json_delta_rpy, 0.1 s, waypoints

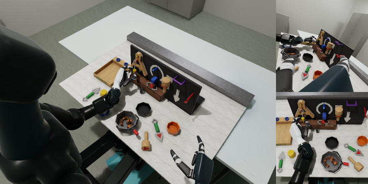R 382 -349 257, 48 88 -6, 83 -43 36, 95, tips -2 28 199, 4 137 199, -12 80 139, -35 88 135, -57 99 133. L 627 152 127, 89 -46 2, 45 87 20, 20, tips -15 87 186, -7 160 172, 5 111 123, 28 117 119, 51 127 115. Camera 28 -422 942, 47 43 -77, 67 -74 0

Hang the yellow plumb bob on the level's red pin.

{"right": {"position": {"x": -0.2, "y": -0.1, "z": 0.3}, "rotation": {"roll": 0.0, "pitch": 0.0, "yaw": 0.1}, "thumb": {"thumb_x": -0.1, "thumb_y": 0.0, "thumb_z": 0.0}, "index": {"index_x": 0.0, "index_y": 0.1, "index_z": 0.0}}, "left": {"position": {"x": 3.3, "y": 0.3, "z": 0.0}, "rotation": {"roll": 0.0, "pitch": -0.4, "yaw": 0.0}, "grip": 0.00, "thumb": {"thumb_x": 0.0, "thumb_y": -0.1, "thumb_z": 0.0}, "index": {"index_x": 0.0, "index_y": -0.5, "index_z": -0.1}}}
